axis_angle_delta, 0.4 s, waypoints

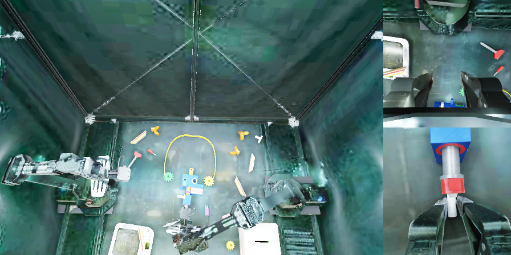R -118 30 14, 57 -7 -82, -13 -99 -1, 9. L 1 336 276, 1 -8 -100, 100 2 1, 40. Camera -226 20 1231, 44 -2 -90, 1 -100 2

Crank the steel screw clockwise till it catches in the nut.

right position: -0.2 0.9 0.1; rotation: -0.57 0.58 0.58 0.8; gripper: 0.0
left rotation: -0.65 -0.66 0.38 0.1; gripper: 4.1
